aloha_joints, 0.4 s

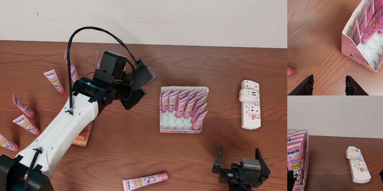R joints 4 1 1 -4 10 -7, 242 -267 196, 99 -12 -6, -11 -98 15, 96. L joints -23 105 89 -37 19 29, 431 23 197, 40 -51 -76, -83 -56 -6, 33. Camera 75 -4 878, 44 2 -90, 4 -100 0
[-0.399, 1.837, 1.558, -0.645, 0.339, 0.500, 0.35, 0.073, 0.017, 0.026, -0.070, 0.181, -0.128, 1.00]

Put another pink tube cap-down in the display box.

[-0.246, 1.769, 1.526, -0.689, 0.449, 0.658, 0.35, 0.073, 0.017, 0.026, -0.070, 0.181, -0.128, 1.00]
